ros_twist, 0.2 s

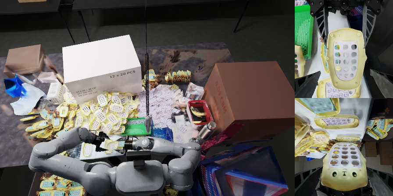R 270 188 123, 11 93 -34, -99 12 1, 64. L 278 249 124, -4 -58 -81, -99 10 -3, 77. Camera -126 -27 1407, 53 -3 -85, -5 -100 0

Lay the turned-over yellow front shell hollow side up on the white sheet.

right_twist: {linear: {x: 0.000, y: 0.000, z: 0.000}, angular: {x: 0.00, y: 0.00, z: 0.00}}
right_gripper: {position: 0.057}
left_twist: {linear: {x: -0.006, y: -0.016, z: -0.028}, angular: {x: -0.07, y: -0.08, z: 0.04}}
left_gripper: {position: 0.077}
